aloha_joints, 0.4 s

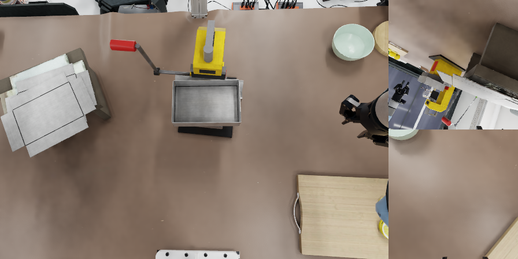R joints 52 -74 124 -114 115 94, 461 -399 240, 7 -15 -99, -76 -65 5, 43. L joints -72 -69 -97 -52 -230 -68, 416 634 238, 36 -90 -24, 81 43 -40, 35. Camera 318 -35 833, 23 5 -97, 0 -100 -5
[-1.263, -1.203, -1.695, -0.908, -4.014, -1.187, 0.40, 0.910, -1.283, 2.166, -1.985, 1.999, 1.645, 0.49]

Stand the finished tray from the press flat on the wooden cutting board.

[-0.580, -0.964, -2.095, -0.474, -4.884, -1.734, 0.41, 0.747, -0.882, 1.990, -2.197, 1.926, 2.094, 0.50]
